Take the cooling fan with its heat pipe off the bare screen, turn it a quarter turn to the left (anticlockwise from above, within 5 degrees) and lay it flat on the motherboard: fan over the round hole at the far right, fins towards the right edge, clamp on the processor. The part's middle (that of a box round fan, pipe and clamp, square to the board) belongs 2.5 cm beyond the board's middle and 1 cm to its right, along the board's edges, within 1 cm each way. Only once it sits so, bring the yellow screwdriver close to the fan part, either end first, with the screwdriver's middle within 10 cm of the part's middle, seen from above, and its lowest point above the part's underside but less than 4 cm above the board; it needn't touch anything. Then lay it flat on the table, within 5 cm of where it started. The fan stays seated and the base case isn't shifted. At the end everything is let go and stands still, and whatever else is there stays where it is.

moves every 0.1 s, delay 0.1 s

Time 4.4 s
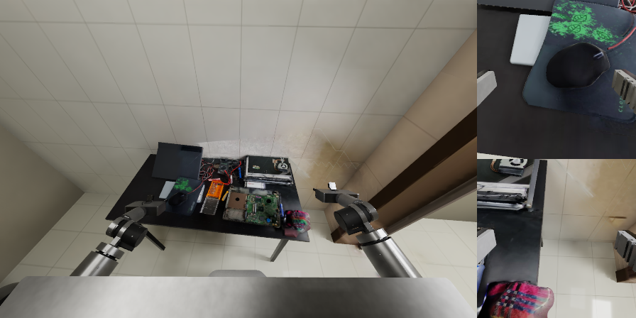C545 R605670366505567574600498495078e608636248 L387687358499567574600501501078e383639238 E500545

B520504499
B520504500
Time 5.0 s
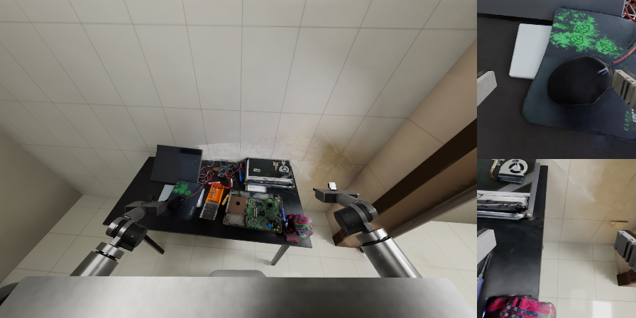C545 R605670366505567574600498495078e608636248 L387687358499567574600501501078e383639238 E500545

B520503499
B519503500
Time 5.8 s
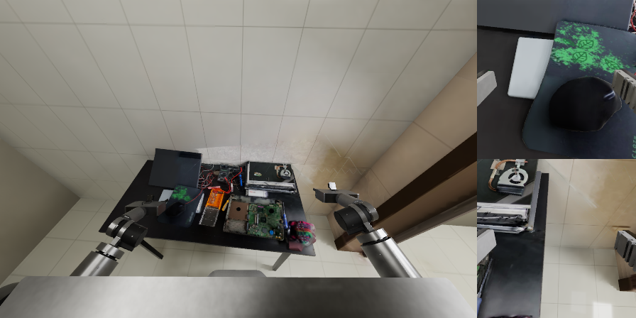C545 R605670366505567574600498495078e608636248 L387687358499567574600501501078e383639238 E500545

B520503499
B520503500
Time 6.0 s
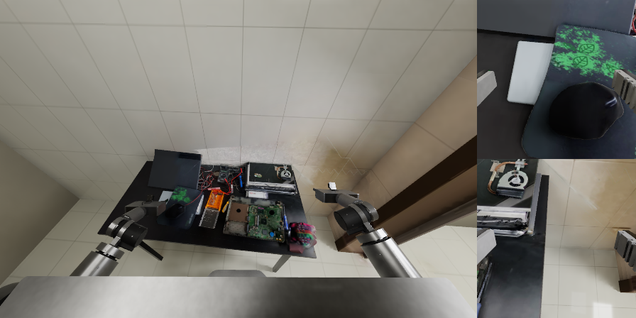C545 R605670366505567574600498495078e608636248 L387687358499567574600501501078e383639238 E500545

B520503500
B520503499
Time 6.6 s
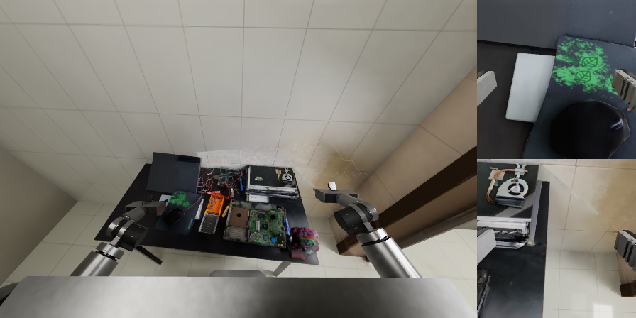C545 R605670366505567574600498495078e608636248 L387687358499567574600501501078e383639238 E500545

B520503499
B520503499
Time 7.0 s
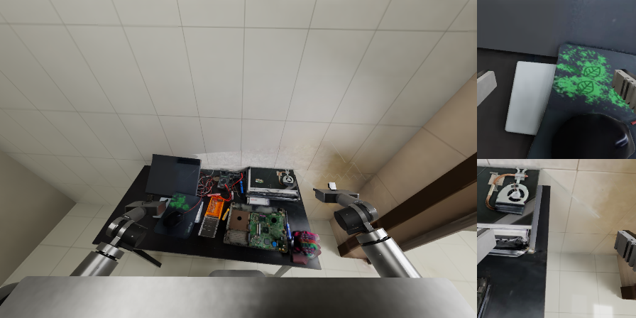C545 R605670366505567574600498495078e608636248 L387687358499567574600501501078e383639238 E500545

B520503500
B520503499
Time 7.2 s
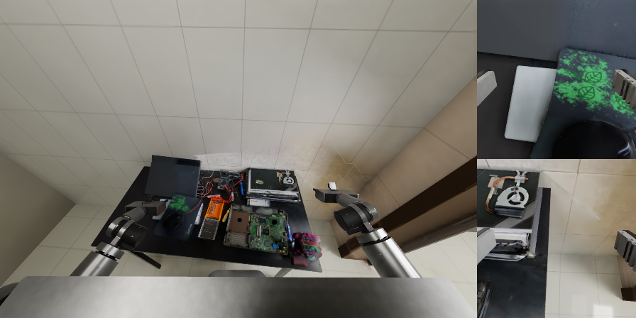C545 R605670366505567574600498495078e608636248 L387687358499567574600501501078e383639238 E500545

B520503499
B520503499
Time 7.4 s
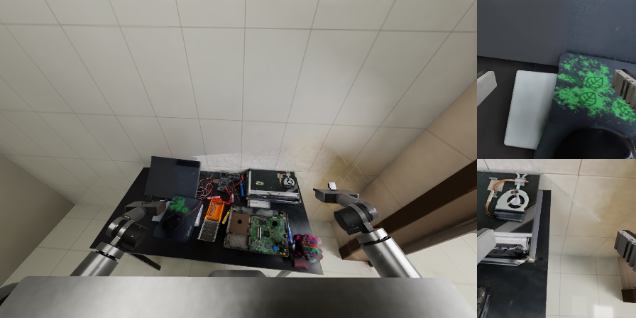C545 R605670366505567574600498495078e608636248 L387687358499567574600501501078e383639238 E500545

B520504499
B519504500
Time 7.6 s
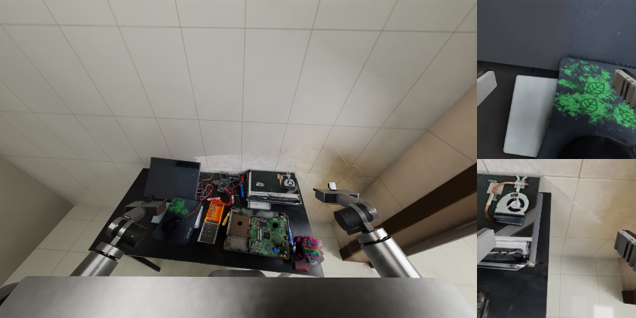C545 R605670366505567574600498495078e608636248 L387687358499567574600501501078e383639238 E500545

B519504500
B519503499
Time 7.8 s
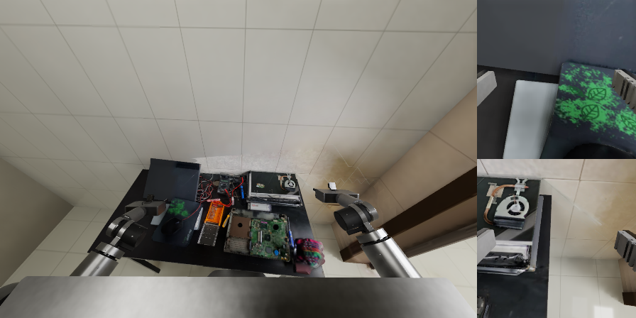C545 R605670366505567574600498495078e608636248 L387687358499567574600501501078e383639238 E500545

B520503499
B520503499
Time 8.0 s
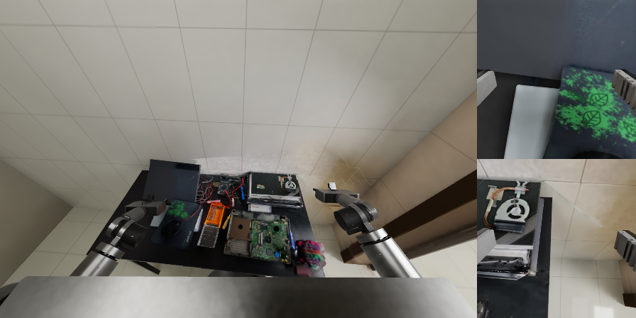C545 R605670366505567574600498495078e608636248 L387687358499567574600501501078e383639238 E500545

B520503499
B520503499
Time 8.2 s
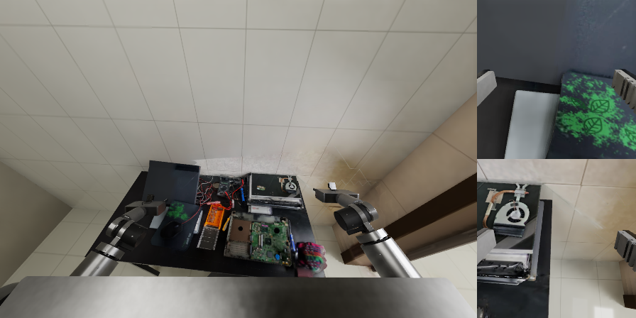C545 R605670366505567574600498495078e608636248 L387687358499567574600501501078e383639238 E500545

B520503499
B520503500
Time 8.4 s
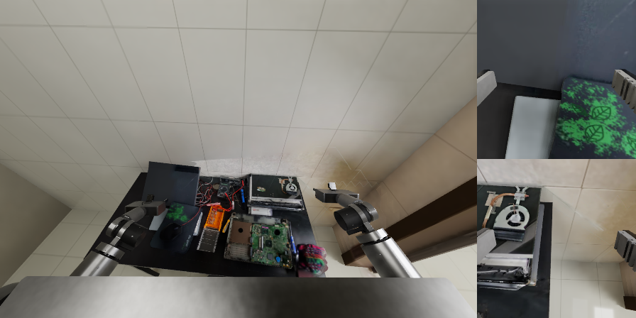C545 R605670366505567574600498495078e608636248 L387687358499567574600501501078e383639238 E500545

B520504500
B520504499
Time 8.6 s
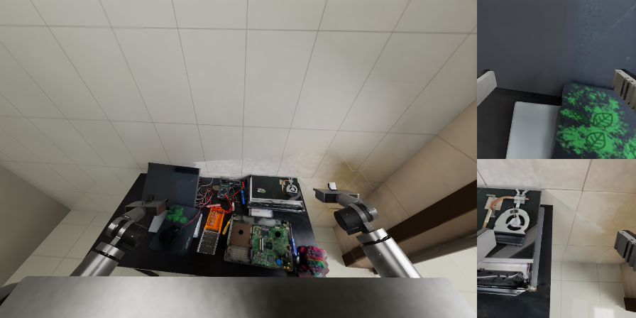C545 R605670366505567574600498495078e608636248 L387687358499567574600501501078e383639238 E500545

B520504499
B520503499
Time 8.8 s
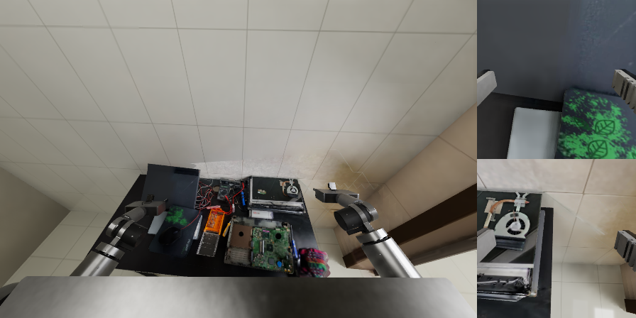C545 R605670366505567574600498495078e608636248 L387687358499567574600501501078e383639238 E500545

B519503499
B519503499
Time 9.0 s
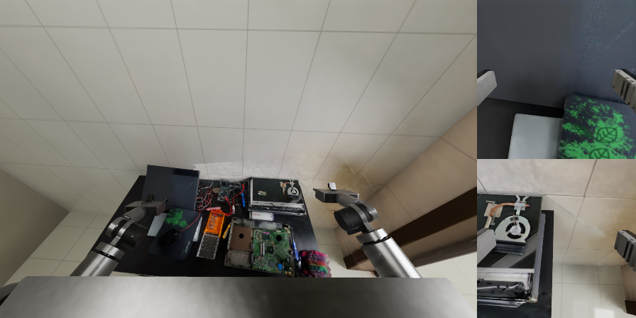C545 R605670366505567574600498495078e608636248 L387687358499567574600501501078e383639238 E500545

B519503500
B520503500
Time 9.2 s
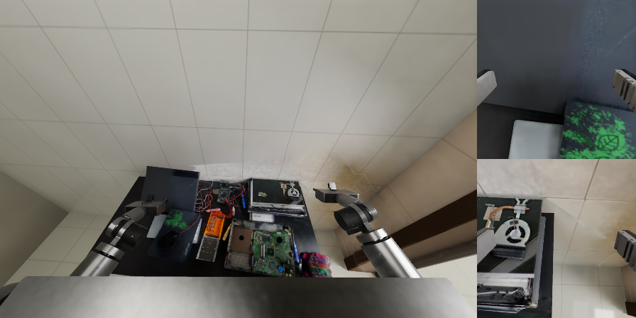C545 R605670366505567574600498495078e608636248 L387687358499567574600501501078e383639238 E500545

B520503499
B520503499
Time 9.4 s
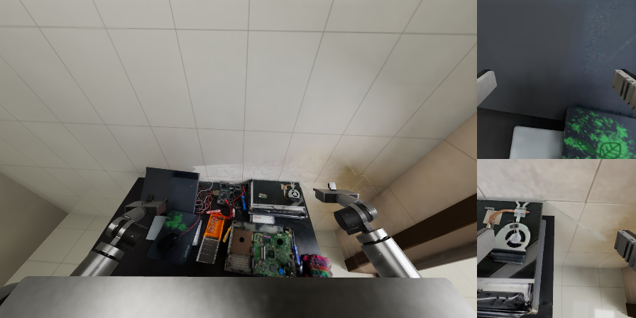C545 R605670366505567574600498495078e608636248 L387687358499567574600501501078e383639238 E500545

B515503500
B510502500
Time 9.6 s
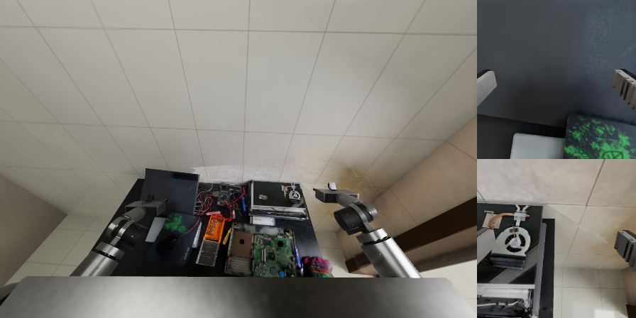C545 R605670366505567574600498495078e608636247 L387687358499567574600501501078e383639238 E500545

B505502500
hold
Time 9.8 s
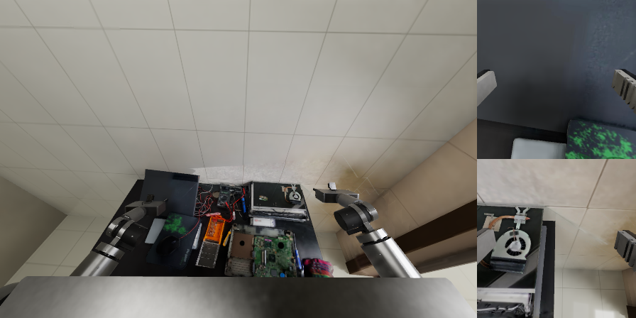C545 R605670366505567574600498495078e608636248 L387687358499567574600501501078e383639238 E500545

hold
hold
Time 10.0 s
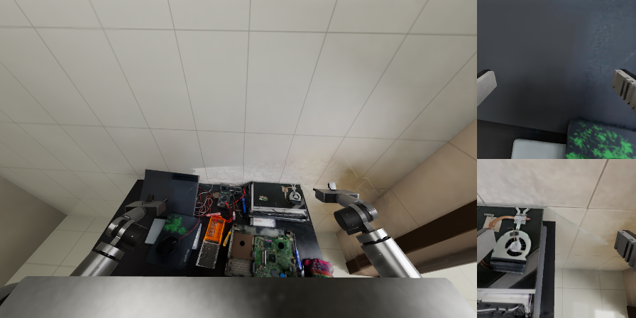C545 R605670366505567574600498495078e608636248 L387687358499567574600501501078e383639238 E500545

R500503500e500503500 Le499503500
R500506500e500506500 Le499506500
R499507500e500509501 Le499509500
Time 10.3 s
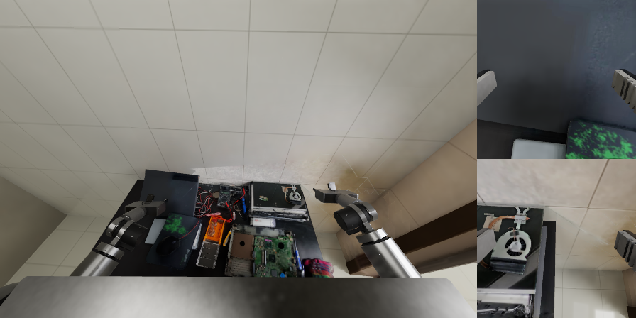C545 R605670366505567574600498496078e608636248 L387686358499567574600501501078e383639238 E500545

R500509500e500509500 Le499509500
R500507501e500509501 Le498509501
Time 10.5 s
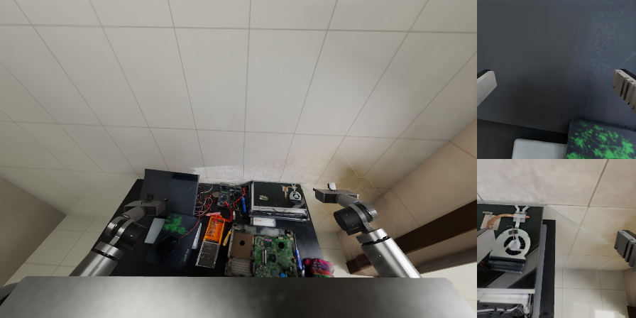C545 R605670366505567574600498496078e608636248 L387686358499567574600501501078e383639238 E500545

R500508500e500509501 Le498509501
R500507500e501509500 L500498500e498509501
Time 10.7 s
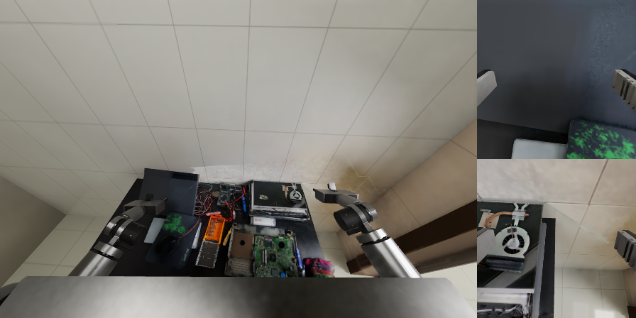C545 R605670365505567574600498496078e608636248 L387684358499567574600501501078e382639238 E500545

R500509500e500509500 Le499509501
R500508500e500509501 L500497499e499509501
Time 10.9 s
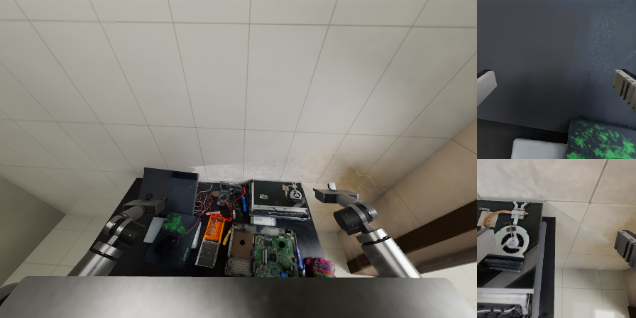C545 R605670366505567574600498496078e608636248 L387683358499567574600501501078e382639238 E500545

R500508500e500509500 Le498509501
R500507500e500509501 L500497500e498509502
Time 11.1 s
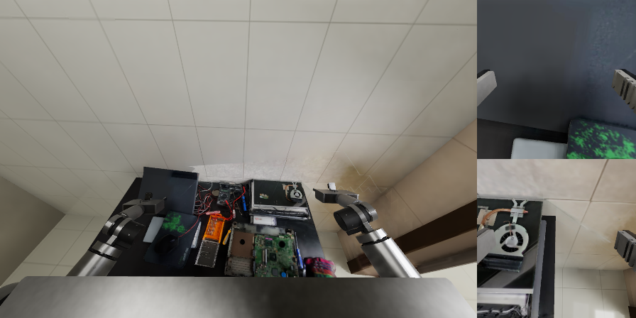C545 R605670366505567574600497496078e608636248 L387682358499567574600501501078e382639239 E500545

R499508500e500509501 Le499509502
R500507500e501509501 L500496500e499509502
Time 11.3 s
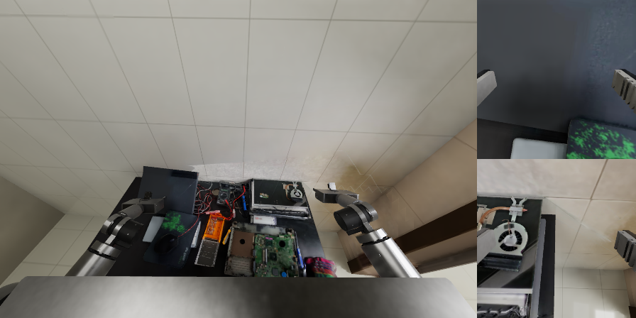C545 R605670365505567574600498495078e608636248 L387680358499567574600501501078e382639239 E500545

R501509500e500509501 Le498509502
R500507500e500509501 L500497500e498509502
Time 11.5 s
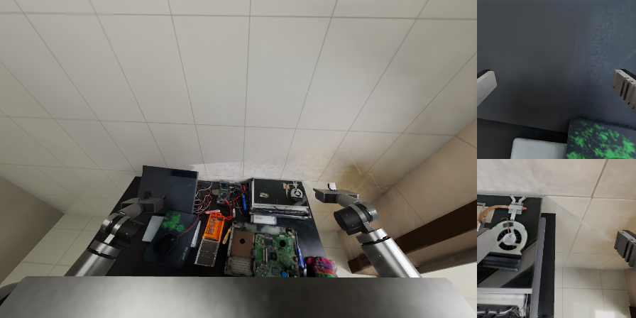C545 R605670366505567574600498495078e608636248 L387679358499567574600501501078e382639239 E500545

R499508501e500509501 Le499509502
R499505500e500507501 L500496500e499507502
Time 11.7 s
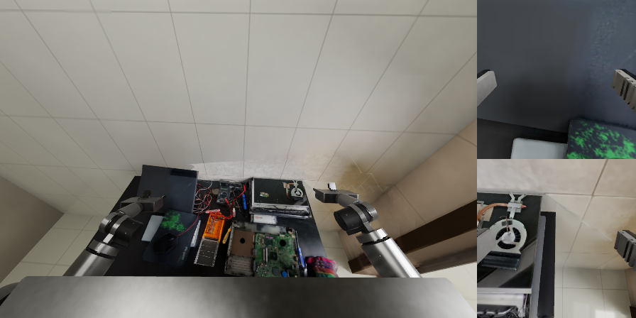C545 R605670365505567574600497495078e608636248 L387677358499567574600501501078e381639239 E500545

R500504500e500505500 L500497500e499505501
R500503500e500503500 L500496500e499503501
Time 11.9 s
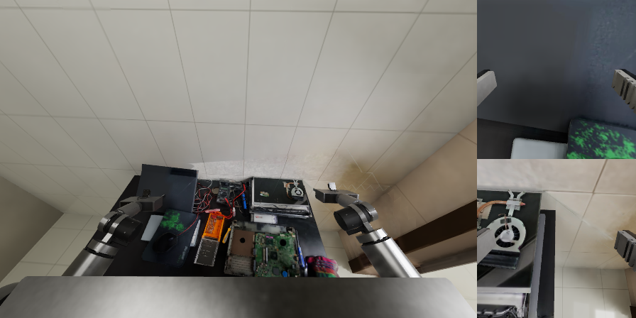C545 R605670365505567574600497495078e608636248 L387677358499567574600501501078e381639240 E500545

R500503500e501504500 L500498500e499504501
R500502500e501505501 L500498500e499505501
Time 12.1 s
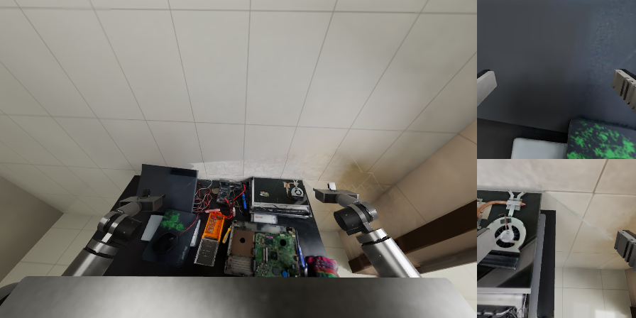C545 R605671366505567574600498496078e608636248 L387676358499567574600501501078e381639240 E500545

R500502500e500506501 Le499506501
R500504500e500505501 Le500505501
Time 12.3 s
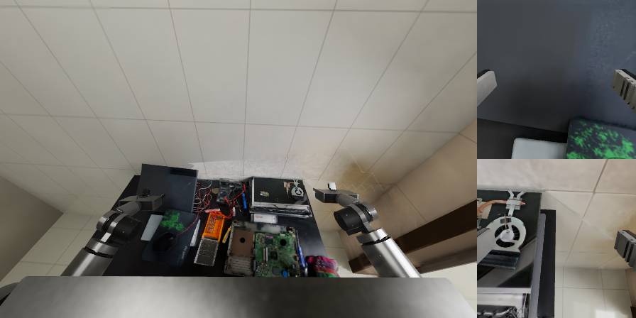C545 R605670365505567574600498495078e608636248 L387675358499567574600501501078e381638240 E500545

R500503500e500503501 Le500503501
R500503501e500504501 Le499504501
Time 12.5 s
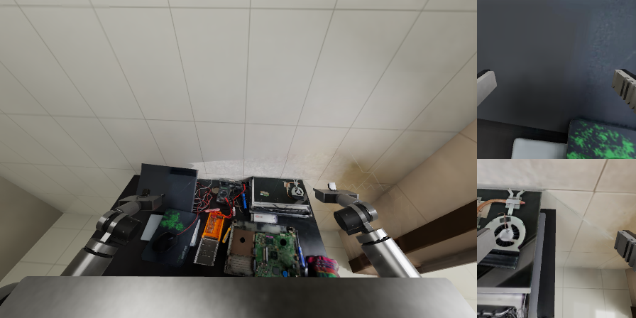C545 R605670366505567574600498496078e608636248 L387675358499567574600501501078e381639240 E500545

R500502501e500505501 Le499505501
R500502500e501506501 Le500506501
